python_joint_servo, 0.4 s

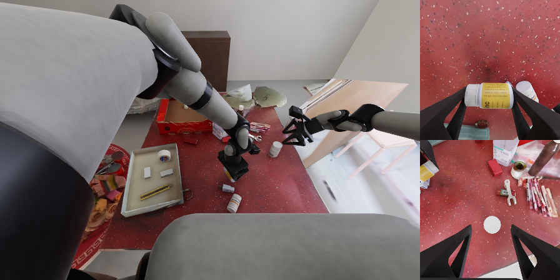R joints -49 68 -60 -88 37 2 -52, 513 -264 128, 21 62 -76, 94 -34 -1, 66. L joints -91 0 -115 -81 106 38 1, 381 -29 61, -2 -7 -100, -89 -45 5, 65. Torso joints 560. Base. Camera 65 59 575, 69 0 -72, 0 -100 0
right.servo_j([-0.864, 1.191, -1.046, -1.530, 0.644, 0.031, -0.911])
right.gripper.move(0.066)
left.servo_j([-1.593, -0.004, -2.002, -1.406, 1.853, 0.659, 0.010])
left.gripper.move(0.065)
torso.move(0.560)
base.move(0.000, 0.000, 0.000)

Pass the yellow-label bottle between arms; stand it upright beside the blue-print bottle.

right.servo_j([-0.844, 1.318, -1.141, -1.754, 0.787, -0.129, -0.864])
right.gripper.move(0.063)
left.servo_j([-1.677, 0.148, -2.048, -1.553, 1.327, 0.351, -0.334])
left.gripper.move(0.025)
